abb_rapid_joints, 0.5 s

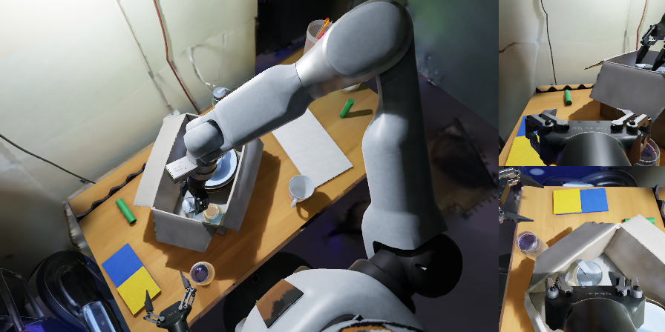R joints -122 -74 70 103 90 -21 -26, 414 27 195, 0 40 -92, 100 0 -1, 70. L joints 136 -79 -36 -135 -11 -7 3, 294 211 150, 95 -16 -27, -16 -99 2, 102. Camera 147 11 963, 30 -25 -92, -63 -77 0
T_ROB_R: MoveAbsJ [-122.4,-73.6,70.5,103.1,90.1,-20.9,-26.0], vmax, fine, tool0;
T_ROB_R: g_MoveTo 69.9;
T_ROB_L: MoveAbsJ [136.5,-78.7,-36.4,-134.8,-10.6,-6.9,2.9], vmax, fine, tool0;
T_ROB_L: g_MoveTo 101.8;

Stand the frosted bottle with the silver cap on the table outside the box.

T_ROB_R: MoveAbsJ [-124.5,-73.2,70.8,102.9,89.3,-21.1,-24.7], vmax, fine, tool0;
T_ROB_R: g_MoveTo 70.2;
